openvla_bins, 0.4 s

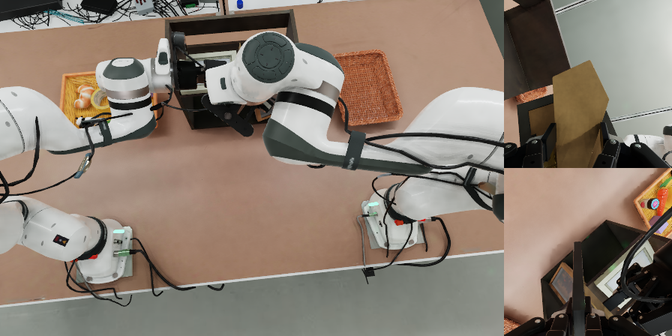R -19 -181 747, -13 -9 99, -80 -58 -16, 15. L -37 -258 811, 98 -8 17, 16 -4 -99, 52. Camera 1113, -1 -31 -95

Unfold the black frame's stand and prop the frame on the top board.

128 127 128 128 127 128 0 128 128 128 128 127 128 36
